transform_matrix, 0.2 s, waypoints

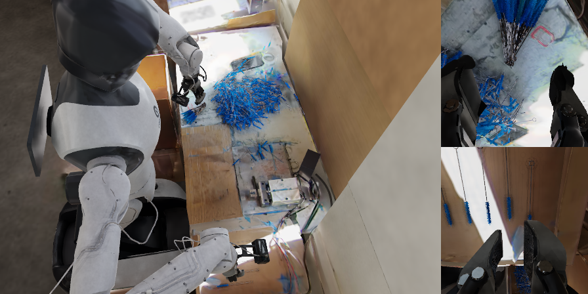R 315 -386 117, 26 0 -97, 1 -100 0, 19. L 247 362 112, 1 0 -100, -77 64 0, 65. Camera 239 -619 1202, 7 54 -84, 99 -13 0
right matrix: 0.966 0.006 0.258 0.315 0.006 -1.000 0.001 -0.386 0.258 0.001 -0.966 0.117; gripper: 0.019
left matrix: -0.643 -0.766 0.007 0.247 -0.766 0.643 0.002 0.362 -0.006 -0.004 -1.000 0.112; gripper: 0.065

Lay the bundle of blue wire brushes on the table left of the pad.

right gripper: 0.020
left matrix: -0.642 -0.766 0.002 0.245 -0.766 0.642 0.000 0.362 -0.001 -0.001 -1.000 0.113
